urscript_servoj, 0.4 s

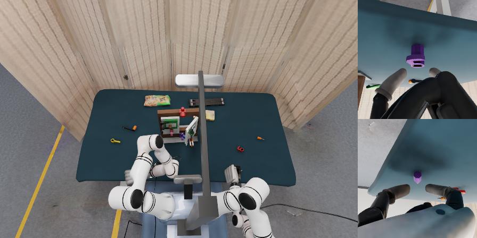R joints -54 -113 34 -94 33 -38 97, 208 -321 34, 35 -68 -64, 89 46 -1, 25, tips 14 95 118, 4 121 150, -8 78 94, -25 82 77, -43 76 77. L joints -99 -107 2 -89 -100 87 330, 224 303 55, 69 14 -71, -20 98 0, 33, tips 20 94 119, 44 122 143, 34 75 79, 51 74 70, 61 80 51. Camera -129 49 1255, 51 -2 -86, -2 -100 0
servoj([-0.9395, -1.9729, 0.5883, -1.6364, 0.5721, -0.6677, 1.6851]) # right
rq_move(192) # right
set_thumb([0.014, 0.095, 0.118]) # right
set_index([0.004, 0.121, 0.150]) # right
set_middle([-0.008, 0.078, 0.094]) # right
set_ring([-0.025, 0.082, 0.077]) # right
set_little([-0.043, 0.076, 0.077]) # right
servoj([-1.7246, -1.8635, 0.0289, -1.5618, -1.7471, 1.5214, 5.7552]) # left
rq_move(170) # left
set_thumb([0.020, 0.094, 0.119]) # left
set_index([0.044, 0.122, 0.143]) # left
set_middle([0.034, 0.075, 0.079]) # left
set_ring([0.051, 0.074, 0.070]) # left
set_little([0.061, 0.080, 0.051]) # left

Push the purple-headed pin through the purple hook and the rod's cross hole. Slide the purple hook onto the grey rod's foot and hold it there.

servoj([-0.8730, -1.9928, 0.6075, -1.5331, 0.5757, -0.7253, 1.7275]) # right
rq_move(175) # right
set_thumb([0.014, 0.095, 0.117]) # right
servoj([-1.6939, -1.9037, 0.0597, -1.4560, -1.7262, 1.5110, 5.8204]) # left
rq_move(158) # left
set_index([0.044, 0.121, 0.142]) # left
